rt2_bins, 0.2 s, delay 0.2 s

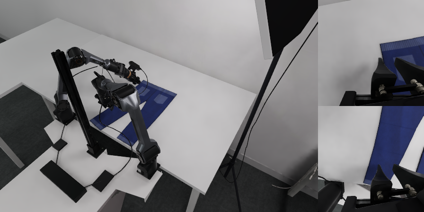R 153 97 64, 15 6 -99, 13 -99 -4, 36. L 444 121 52, 61 -2 -79, -14 -99 -8, 37. Camera -423 -622 1002, 58 37 -73, 55 -83 1

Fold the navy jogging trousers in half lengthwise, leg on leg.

0 128 132 126 130 129 122 162 130 128 128 125 127 133 161
